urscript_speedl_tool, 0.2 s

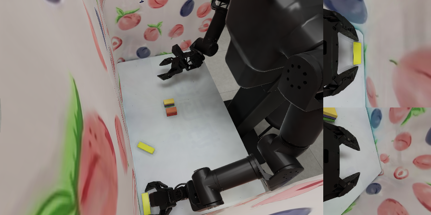R -26 882 739, -84 53 12, 14 1 99, 85. L -77 954 18, -69 71 -14, -19 0 98, 95. Camera 972, 0 88 48, 100 0 0

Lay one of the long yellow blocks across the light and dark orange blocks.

speedl(in_tool([-0.002, 0.004, 0.002, 0.00, 0.00, 0.00]), a=5) # right
rq_move(25) # right
speedl(in_tool([-0.003, -0.002, 0.010, 0.00, 0.00, 0.01]), a=5) # left
rq_move(0) # left
